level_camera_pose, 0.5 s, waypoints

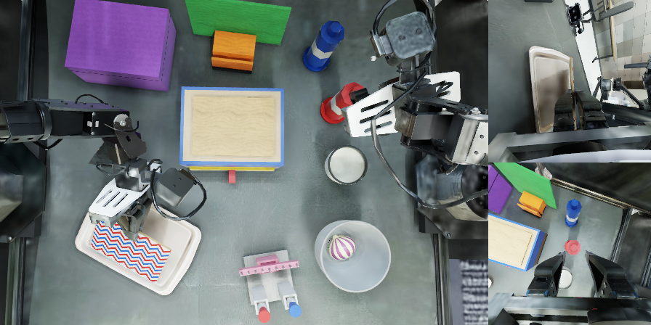R 215 516 157, -10 87 48, 95 -6 31, 36. L -181 623 -79, 2 56 -83, -30 -79 -54, 5. Camera 700, 3 100 8, 100 -3 0
R554629289490587548595494531036 L455656230502556417470421446005

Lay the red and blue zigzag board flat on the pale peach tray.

L455660231504557418471422444018
